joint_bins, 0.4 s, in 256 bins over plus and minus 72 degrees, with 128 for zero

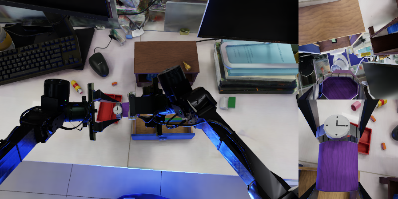R joints 35 113 100 -45 -28 -62, 366 39 134, 10 65 -75, 95 15 26, 46. L joints -7 92 58 -15 56 -118, 354 116 134, 24 -86 -44, 96 14 24, 53. Camera 145 -5 769, 37 3 -93, 7 -100 0

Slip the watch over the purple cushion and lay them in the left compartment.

128 128 128 128 128 128 0 125 129 129 130 126 124 33
